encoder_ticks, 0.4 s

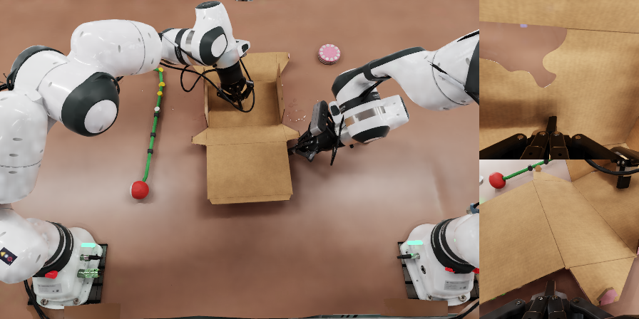R joints 21 18 20 -145 110 146 -133, 299 -131 35, -4 75 -66, 92 -23 -32, 0. L joints -35 51 -6 -81 -23 122 -32, 480 25 18, -34 -24 -91, 13 -97 21, 0. Camera -121 20 1020, 37 1 -93, -1 -100 -1
2284,2251,2275,402,3296,3707,531,0,1645,2626,1984,1130,1790,3432,1686,0

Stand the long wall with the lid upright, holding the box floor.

2287,2205,2288,406,3253,3729,608,0,1640,2662,1982,1145,1788,3453,1688,0
